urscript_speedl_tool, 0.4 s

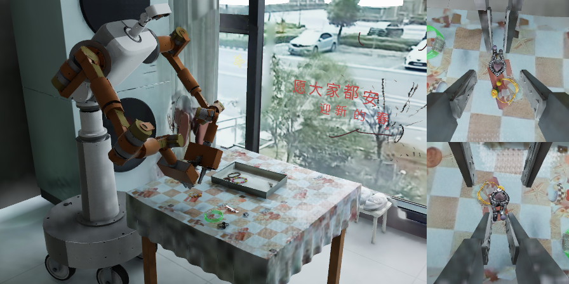R -107 804 1669, 33 84 43, 80 -1 -60, 12. L -78 794 1708, -31 85 -43, -81 0 59, 43. Camera 881, 0 34 94, 100 0 0

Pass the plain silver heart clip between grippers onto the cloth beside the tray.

speedl(in_tool([0.000, 0.000, 0.000, 0.00, 0.00, 0.00]), a=5) # right
rq_move(229) # right
speedl(in_tool([0.003, -0.004, 0.011, 0.00, 0.00, 0.00]), a=5) # left
rq_move(126) # left
